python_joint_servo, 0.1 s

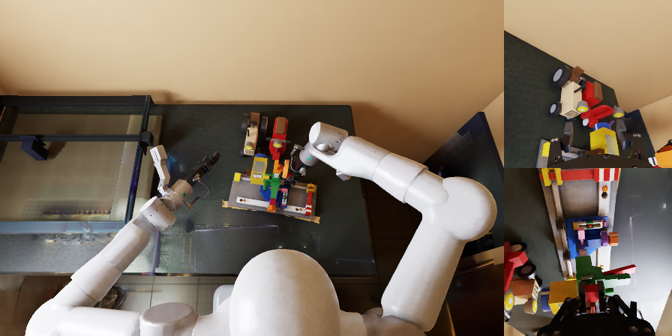R joints 113 26 -126 -80 -111 -40 -50, 468 -74 195, -2 27 -96, -98 17 7, 14. L joints -24 68 43 -114 -119 1 12, 515 188 231, 82 -48 -30, -11 -65 76, 56. Camera 36 52 1191, 42 0 -91, 0 -100 0
right.servo_j([1.974, 0.447, -2.198, -1.397, -1.932, -0.705, -0.880])
right.gripper.move(0.014)
left.servo_j([-0.423, 1.188, 0.758, -1.988, -2.075, 0.017, 0.207])
left.gripper.move(0.056)

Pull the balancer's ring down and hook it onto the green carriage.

right.servo_j([1.937, 0.415, -2.215, -1.338, -1.933, -0.691, -0.934])
right.gripper.move(0.000)
left.gripper.move(0.057)
